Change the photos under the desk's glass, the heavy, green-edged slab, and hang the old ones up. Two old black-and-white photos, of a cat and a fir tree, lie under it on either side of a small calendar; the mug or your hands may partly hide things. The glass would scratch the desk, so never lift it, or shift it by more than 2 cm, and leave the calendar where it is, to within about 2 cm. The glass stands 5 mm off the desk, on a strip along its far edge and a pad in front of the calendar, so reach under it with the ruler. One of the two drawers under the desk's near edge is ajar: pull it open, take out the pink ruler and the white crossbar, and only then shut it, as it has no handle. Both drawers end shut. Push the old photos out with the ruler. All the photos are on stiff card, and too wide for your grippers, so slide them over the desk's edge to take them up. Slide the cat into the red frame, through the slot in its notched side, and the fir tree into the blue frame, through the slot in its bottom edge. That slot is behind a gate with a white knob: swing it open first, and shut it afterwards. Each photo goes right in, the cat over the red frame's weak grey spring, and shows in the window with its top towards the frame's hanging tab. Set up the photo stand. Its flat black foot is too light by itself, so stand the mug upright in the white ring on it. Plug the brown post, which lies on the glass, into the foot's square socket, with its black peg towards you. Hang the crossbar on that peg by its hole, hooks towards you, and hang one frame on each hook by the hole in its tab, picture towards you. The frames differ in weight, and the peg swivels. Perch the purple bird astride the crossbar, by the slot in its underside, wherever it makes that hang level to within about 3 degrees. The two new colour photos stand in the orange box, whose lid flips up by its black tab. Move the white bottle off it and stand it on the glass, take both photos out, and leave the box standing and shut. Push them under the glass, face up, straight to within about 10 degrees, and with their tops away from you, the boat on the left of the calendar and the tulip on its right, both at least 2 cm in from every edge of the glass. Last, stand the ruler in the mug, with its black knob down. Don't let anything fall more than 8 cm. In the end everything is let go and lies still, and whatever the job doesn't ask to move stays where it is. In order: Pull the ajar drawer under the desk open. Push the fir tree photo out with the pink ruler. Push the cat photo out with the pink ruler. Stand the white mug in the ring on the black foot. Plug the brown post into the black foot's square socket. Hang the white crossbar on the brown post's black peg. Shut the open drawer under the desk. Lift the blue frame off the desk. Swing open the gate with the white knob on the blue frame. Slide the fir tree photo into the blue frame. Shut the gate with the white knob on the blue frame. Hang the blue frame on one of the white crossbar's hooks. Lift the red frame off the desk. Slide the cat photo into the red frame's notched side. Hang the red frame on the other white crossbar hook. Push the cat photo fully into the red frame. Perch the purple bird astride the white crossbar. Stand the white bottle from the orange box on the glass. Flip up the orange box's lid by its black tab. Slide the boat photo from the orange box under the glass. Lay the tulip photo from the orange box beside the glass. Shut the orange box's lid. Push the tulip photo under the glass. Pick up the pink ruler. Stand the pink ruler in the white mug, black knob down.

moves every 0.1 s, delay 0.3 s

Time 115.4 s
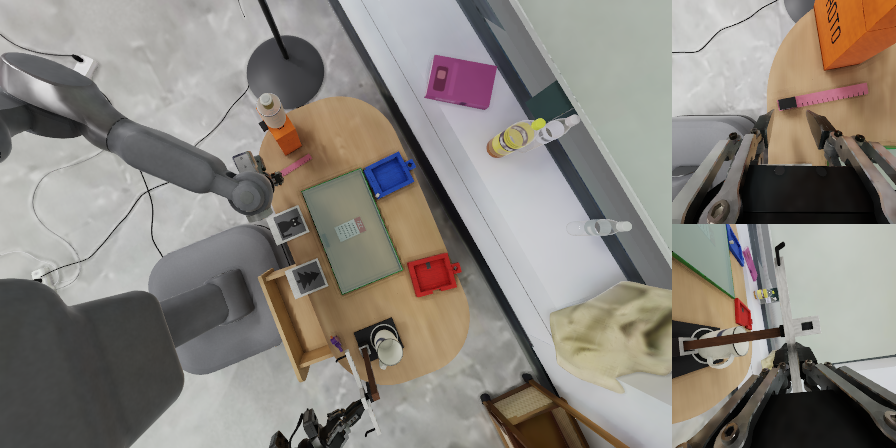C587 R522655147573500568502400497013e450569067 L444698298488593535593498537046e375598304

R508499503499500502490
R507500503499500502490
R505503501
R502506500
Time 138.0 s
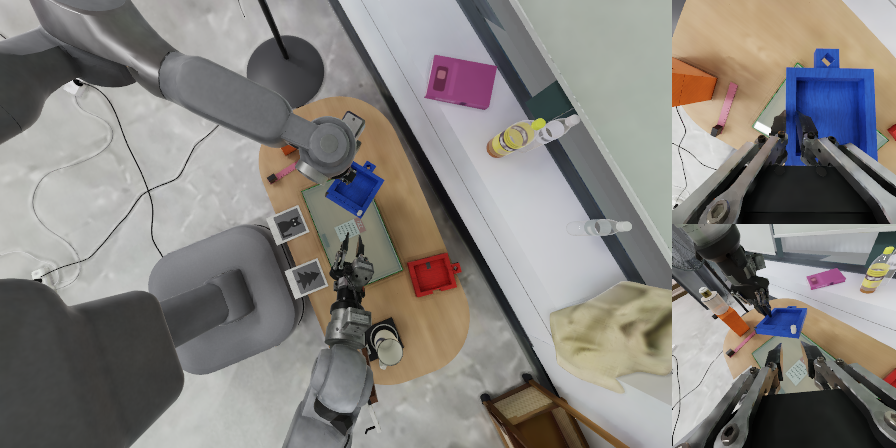C587 R511649251510559580597512479029e473601105 L503671294509599513586499448014e413579316

R503503509500499500500 L495496497e502488506
R502503507e514493505 L496496499500498501490e504485506
R503502507e516490504 L497496500
R503503505 L497496498499499500490
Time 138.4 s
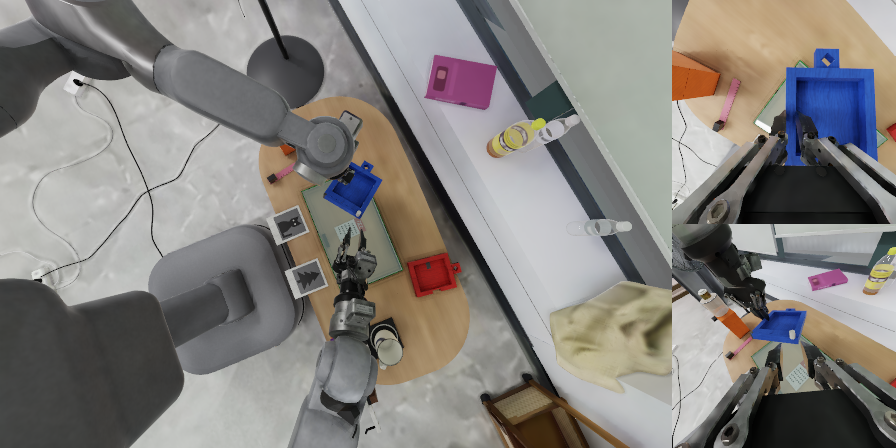C587 R512650255509560580597511480029e478599108 L501669293508599512587499451014e414576318

R503503505 L496497497499499501490
R502502504 L498498500e502491503
R502500502e506495501 Le503492503
Re506495500 L501499502
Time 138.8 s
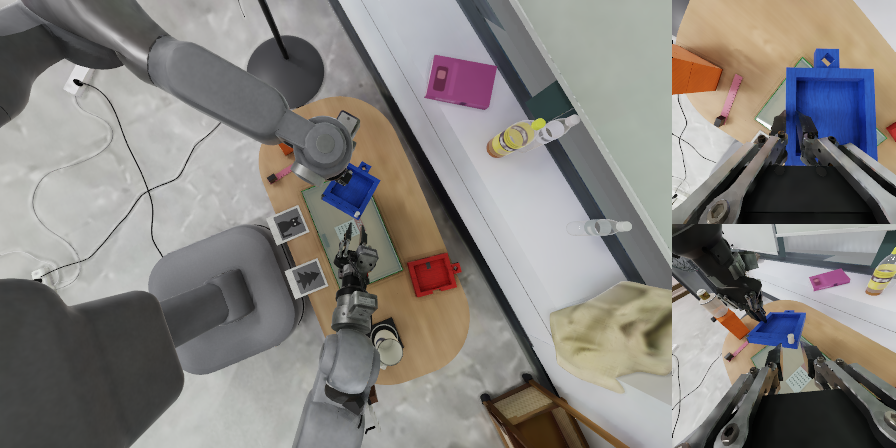C587 R513651258508560580597512481029e482597109 L499668292507599512588500452014e414573319

hold
hold
hold
hold
